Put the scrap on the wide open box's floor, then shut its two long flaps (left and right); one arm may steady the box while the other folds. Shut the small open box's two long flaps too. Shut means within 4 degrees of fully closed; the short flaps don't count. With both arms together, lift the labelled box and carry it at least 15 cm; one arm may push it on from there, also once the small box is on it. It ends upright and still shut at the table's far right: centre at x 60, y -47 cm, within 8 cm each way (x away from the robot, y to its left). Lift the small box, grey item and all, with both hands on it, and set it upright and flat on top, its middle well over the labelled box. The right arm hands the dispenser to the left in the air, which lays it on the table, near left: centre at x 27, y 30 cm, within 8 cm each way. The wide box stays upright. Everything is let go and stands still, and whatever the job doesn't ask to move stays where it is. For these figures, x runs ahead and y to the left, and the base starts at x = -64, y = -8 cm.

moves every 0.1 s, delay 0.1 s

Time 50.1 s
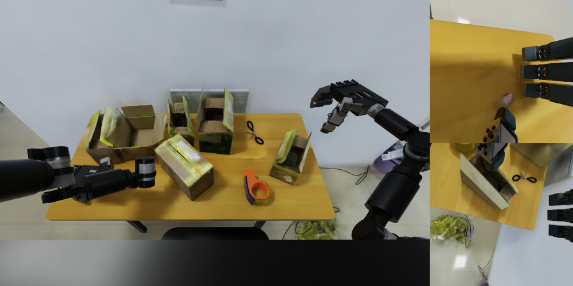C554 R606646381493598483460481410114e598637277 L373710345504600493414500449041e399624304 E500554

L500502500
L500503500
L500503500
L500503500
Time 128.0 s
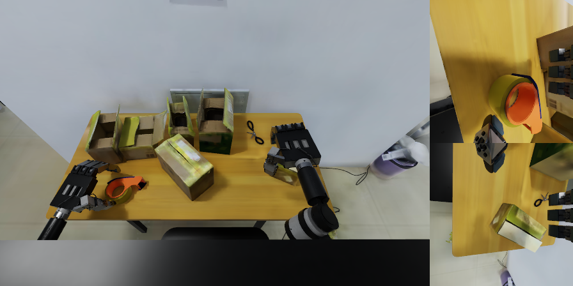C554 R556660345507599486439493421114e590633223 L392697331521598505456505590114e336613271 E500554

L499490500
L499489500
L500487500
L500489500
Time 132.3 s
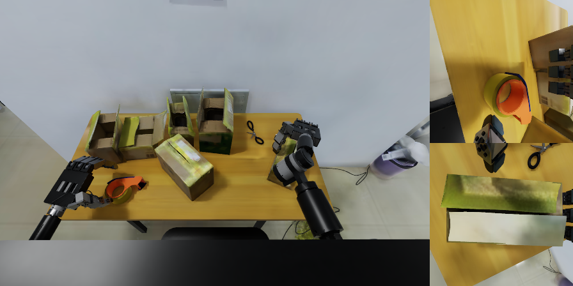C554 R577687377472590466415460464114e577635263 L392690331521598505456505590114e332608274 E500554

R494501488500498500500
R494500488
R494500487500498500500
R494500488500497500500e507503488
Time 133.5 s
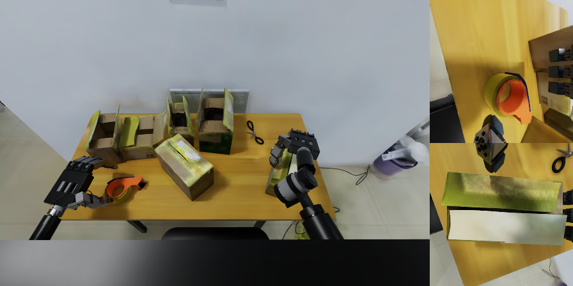C554 R570687361476590464419461456114e580636248 L392690331521598505456505590114e332608274 E500554

R496500487e512503491
R497500488500498500500
R496501487
R496501487500498500500
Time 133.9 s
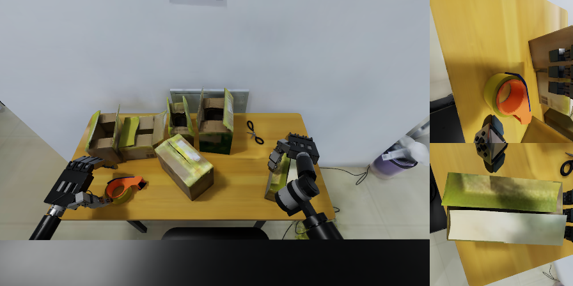C554 R568687356476590463421460454114e583637244 L392690331521598505456505590114e332608274 E500554

R500498498
R502495509
R502496509
R501492505
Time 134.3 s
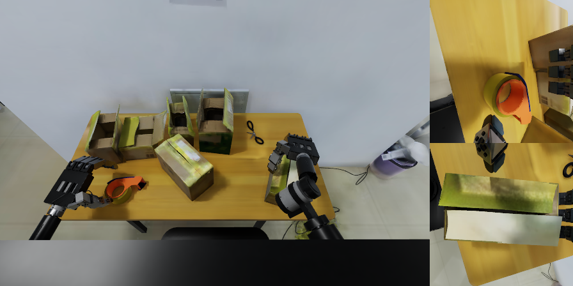C554 R567686356477590463422461452114e584637243 L392690331521598505456505590114e332608274 E500554

R501487504e502502506
R500490502e504502505
R500490502
R500487502
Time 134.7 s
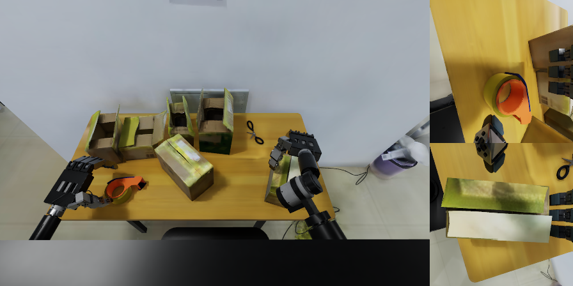C554 R568682357477590462421460453114e584637245 L392690331521598505456505590114e332608274 E500554

R500488502
R500489501
R500487501
R500488501
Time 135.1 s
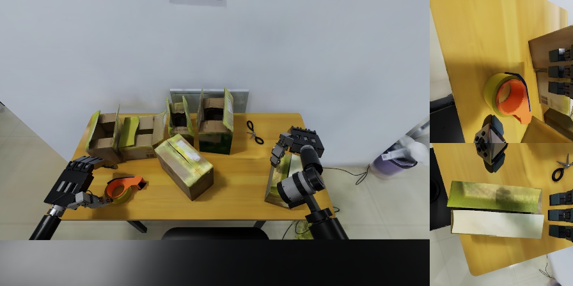C554 R568677357478590463421461452114e583637246 L392690331521598505456505590114e332608274 E500554

R500489501e503502506
R500487502e503502508
R500489502
R499494501
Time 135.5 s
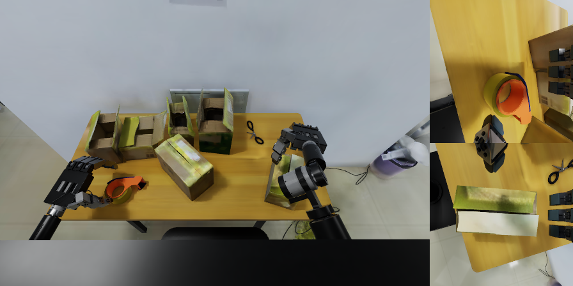C554 R568672358477590463421460453114e582637248 L392690331521598505456505590114e332608274 E500554

hold
hold
hold
L502499499500499498500e501502498
L505498496501498492500e505507495
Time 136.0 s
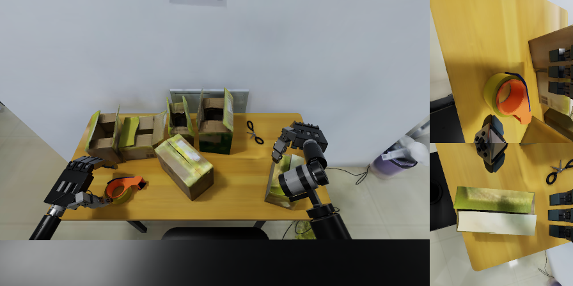C554 R568671358477590463421461453114e582637248 L393690331521598505456505590114e333609273 E500554

L508496492503498486500e509514491
L511493489504497482500e513518487
L514489485505497479500e515520484
L515486482506498477500e518521483
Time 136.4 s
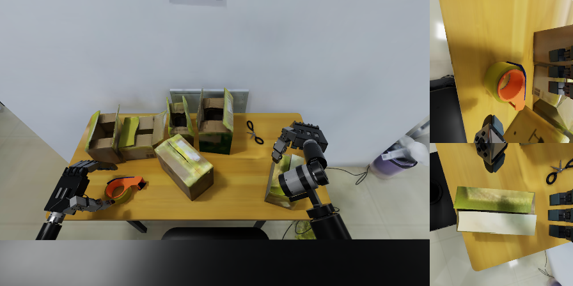C554 R568671358477590463421461453114e582637248 L396688327543590510454512588114e337614269 E500554

L514485479506499477500e518520483
L513485479506500480500e516517484
L510486482505500485500e513512487
L506491489503500491500e507506493
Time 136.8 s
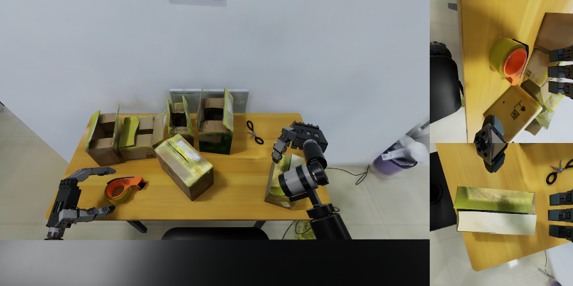C554 R568671358477590463421461453114e582637248 L402681319569570517459519589114e343621263 E500554

L502497496501500497500e502502497
hold
hold
hold
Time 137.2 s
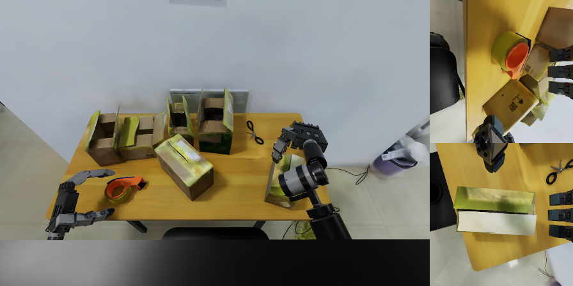C554 R568671358477590463421461453114e582637248 L403680317572567518460519589114e345623261 E500554

hold
L503498498498500496500e501501499
L511494493494497486500e505504495
L519489487490493474500e511508490
L523485482487490465500e515511486
L523482480484487459500e517512484
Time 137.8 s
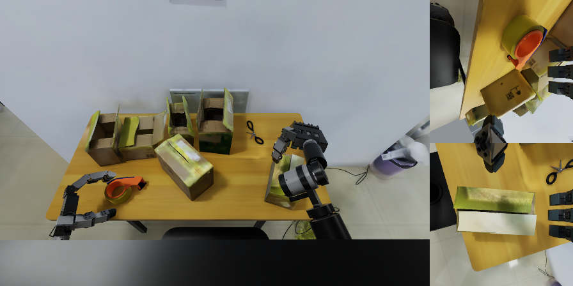C554 R568671358477590463421461453114e582637248 L409676313587546517463539584114e348625258 E500554

L519482479483485456500e518511483
L515484480484484458500e519510482
L511488482486485464500e517509484
L507492485489488472500e514506488
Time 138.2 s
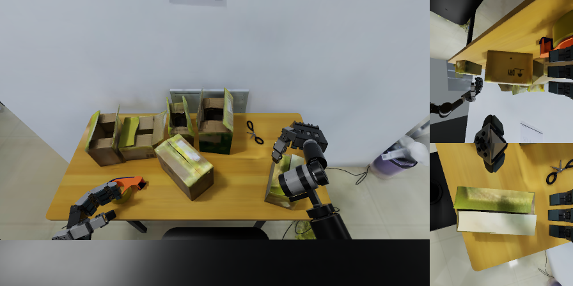C554 R568671358477590463421461453114e582637248 L416668305594492533484574565114e355629252 E500554

L504497490493492483500e509504492
L501500496497497494500e504502497
L500500499
hold
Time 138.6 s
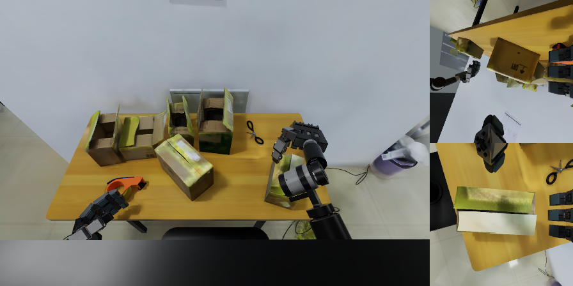C554 R568671358477590463421461453114e582637248 L417667302587476543494582557114e358631249 E500554

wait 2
B501495499
B502490499
B502485499
B503482499
B503481498
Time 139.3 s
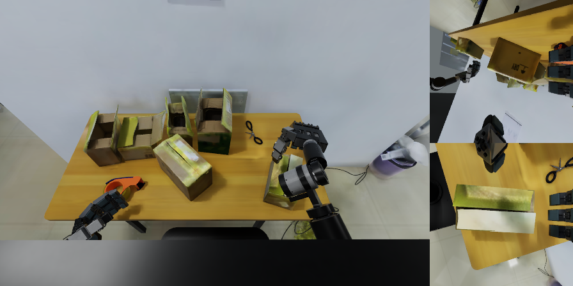C554 R570672360477590463421461453114e582639250 L418668304587476542495582557114e358632252 E500554

B503481497
B504481497
B504481498
B504481498
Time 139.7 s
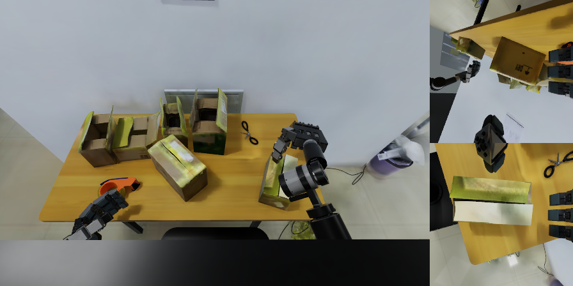C554 R568672358477590463421461452114e582639248 L417668301587476543494582557114e358632248 E500554

B503481498
B503481498
B503481497
B503481497
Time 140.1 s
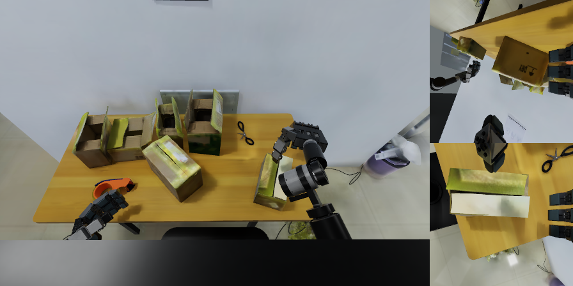C554 R571673364477590463421461453114e584639254 L420668308587476543495582557114e360633255 E500554

B504481498
B504481498
B504481498
B503481497
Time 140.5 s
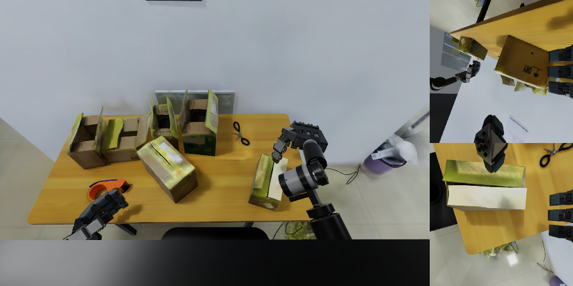C554 R569673357477590463421461454114e581640247 L417669303588476542495582557114e357633251 E500554

B503481498
B503481498
B503481498
B504481497
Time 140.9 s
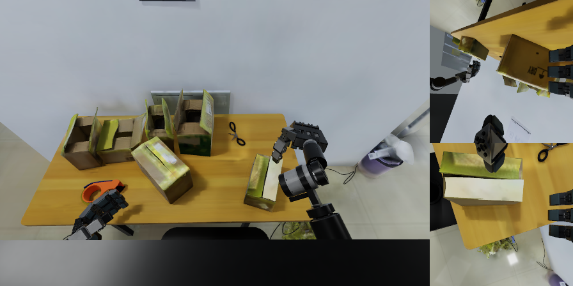C554 R567672357477590463421461452114e581638248 L416667300587476543494582557114e357632248 E500554

B504481497
B504481497
B503481498
B503481498
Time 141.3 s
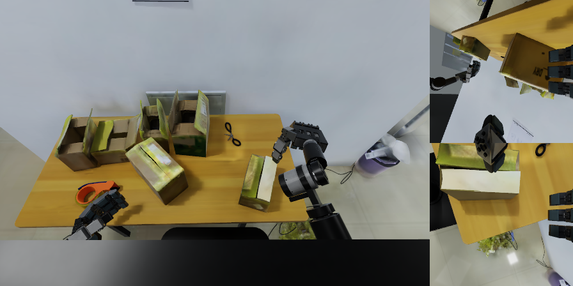C555 R570673357477590463421461453114e584640247 L419669300587476543495582557114e360634247 E500554

B503481498
B504481498
B504481498
B504481497
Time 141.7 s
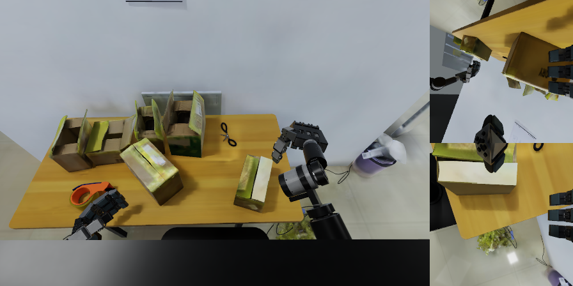C555 R571673356477590463421461453114e585640247 L420669300587476543494582557114e361633247 E500554

B503481497
B503481497
B503481498
B503481498
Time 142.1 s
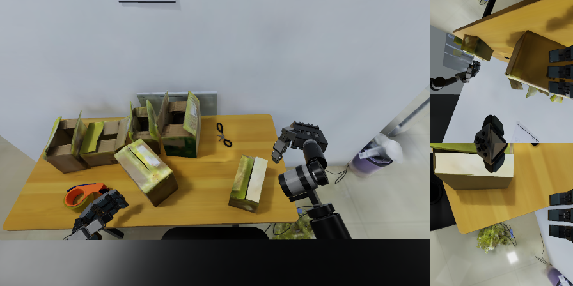C555 R569672357478590463422461452114e583638248 L418668300587476543494582557114e359632247 E500554

B504481498
B504481498
B504481497
B503481497
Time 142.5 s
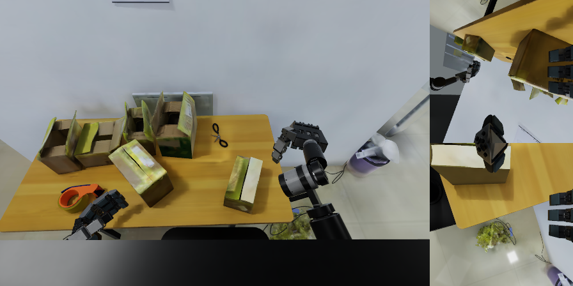C554 R571669358478590463422461452114e585636248 L420665301587476543494582557114e361629248 E500554

B503481497
B503486498
B502491499
hold
